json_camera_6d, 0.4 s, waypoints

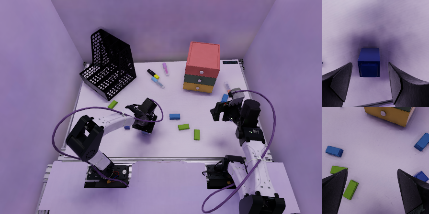R 290 7 882, -32 -52 79, 95 -20 25, 82. L -90 126 1003, 12 23 96, 94 28 -19, 60. Camera 952, -2 -52 -86
{"right": {"position": [0.290, 0.007, 0.882], "rotation": [-0.028, -0.827, -0.562, 0.946, -0.204, 0.253], "gripper": 0.082}, "left": {"position": [-0.090, 0.126, 1.003], "rotation": [0.316, -0.931, 0.183, 0.940, 0.282, -0.189], "gripper": 0.060}}

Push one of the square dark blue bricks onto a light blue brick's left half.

{"right": {"position": [0.290, 0.007, 0.882], "rotation": [-0.028, -0.826, -0.562, 0.946, -0.204, 0.253], "gripper": 0.082}, "left": {"position": [-0.089, 0.124, 1.001], "rotation": [0.315, -0.932, 0.178, 0.940, 0.281, -0.191], "gripper": 0.059}}
